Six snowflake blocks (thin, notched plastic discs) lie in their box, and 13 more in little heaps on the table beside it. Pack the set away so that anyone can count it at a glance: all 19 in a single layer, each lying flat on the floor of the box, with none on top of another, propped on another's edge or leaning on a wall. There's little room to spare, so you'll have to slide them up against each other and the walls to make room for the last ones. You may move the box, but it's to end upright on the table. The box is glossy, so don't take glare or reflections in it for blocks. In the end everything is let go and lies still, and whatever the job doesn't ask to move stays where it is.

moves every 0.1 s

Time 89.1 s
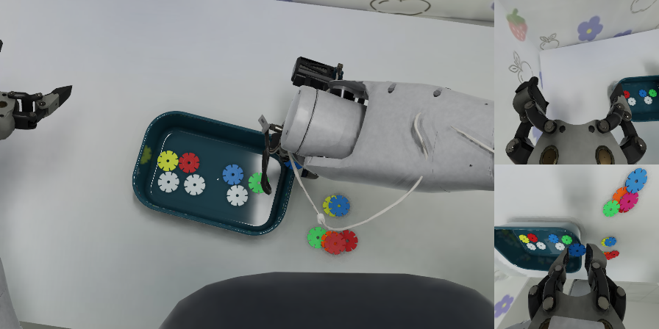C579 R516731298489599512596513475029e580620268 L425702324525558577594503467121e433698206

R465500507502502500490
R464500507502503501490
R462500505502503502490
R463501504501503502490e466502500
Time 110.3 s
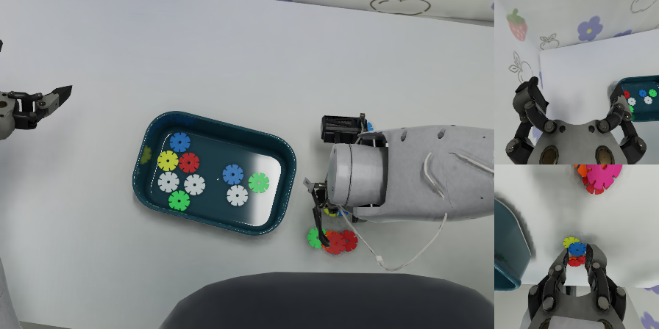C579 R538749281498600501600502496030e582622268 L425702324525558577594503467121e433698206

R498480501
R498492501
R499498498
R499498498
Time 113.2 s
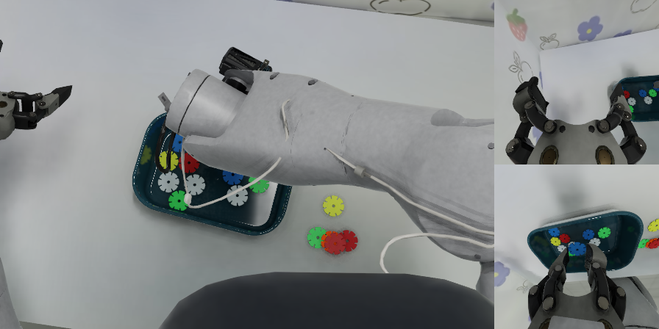C579 R488732303495599513589511455030e549622267 L425702324525558577594503467121e433698206

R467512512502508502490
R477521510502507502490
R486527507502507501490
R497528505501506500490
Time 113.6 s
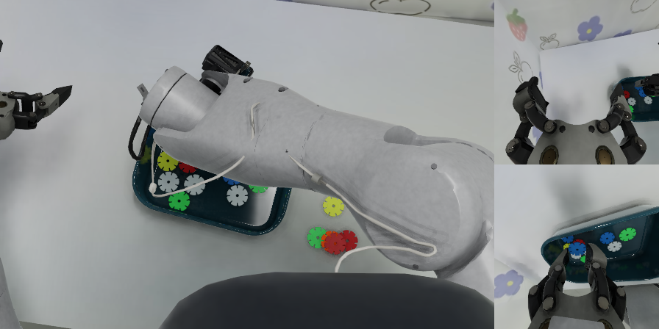C579 R480739307494599516583514446030e541632266 L425702324525558577594503467121e433698206

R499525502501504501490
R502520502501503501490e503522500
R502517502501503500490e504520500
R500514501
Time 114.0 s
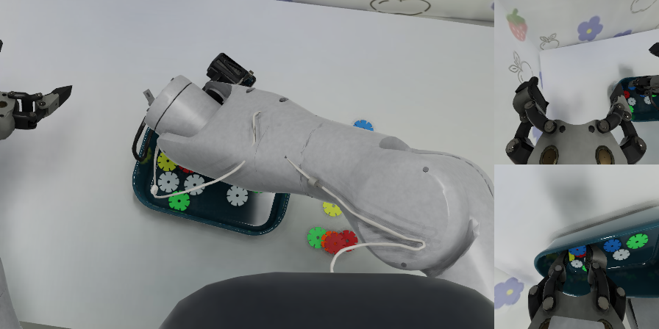C579 R480747308494598518581515443030e541640265 L425702324525558577594503467121e433698206

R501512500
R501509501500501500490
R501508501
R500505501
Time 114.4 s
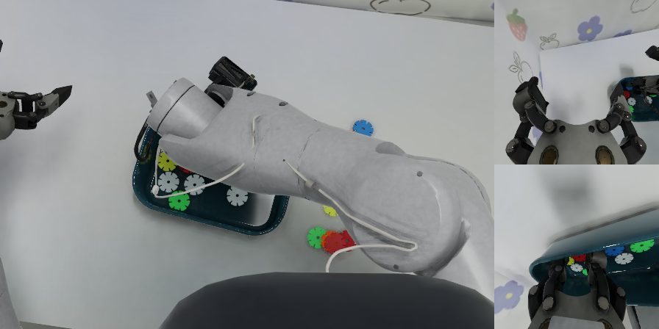C579 R480750308494598517580515442030e541643265 L425702324525558577594503467121e433698206

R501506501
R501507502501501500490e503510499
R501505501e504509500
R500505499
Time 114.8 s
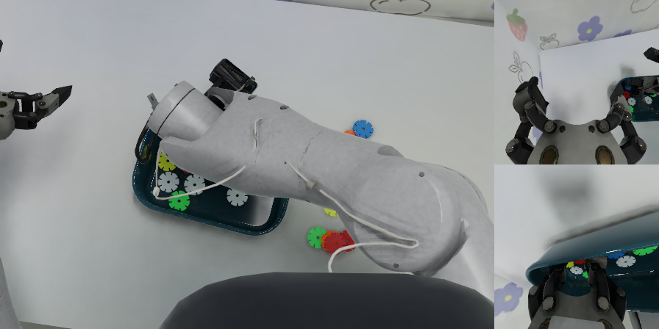C579 R480752308494598518579516441030e541645265 L425702324525558577594503467121e433698206

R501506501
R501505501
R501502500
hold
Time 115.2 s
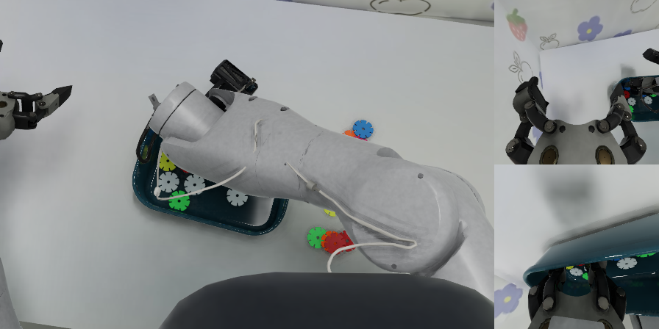C579 R480753308494598518579516441030e541646264 L425702324525558577594503467121e433698206

hold
hold
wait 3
R500501501500500500514
hold
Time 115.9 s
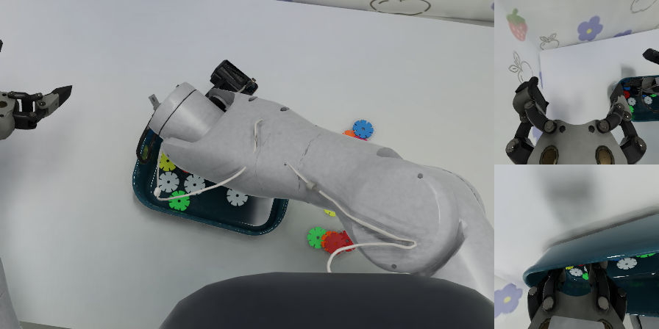C579 R481753309494598518579516441037e541646264 L425702324525558577594503467121e433698206

R500500500
R500500500500500500492
R500493499500499500491
R499487499500499500494
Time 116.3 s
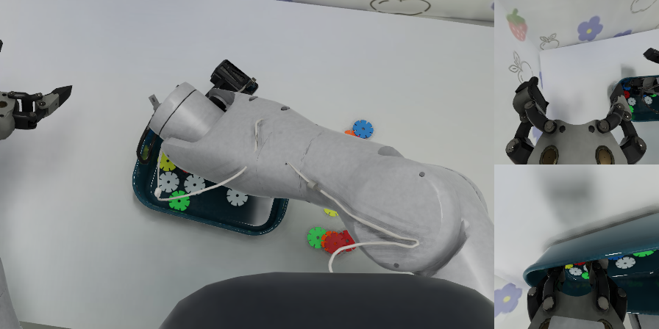C579 R481751308494598518580516442034e542644265 L425702324525558577594503467121e433698206

R497470498499496499506
R497456497499493499507
R505453494499491499500e519465510
R516459491498490498500e525464509
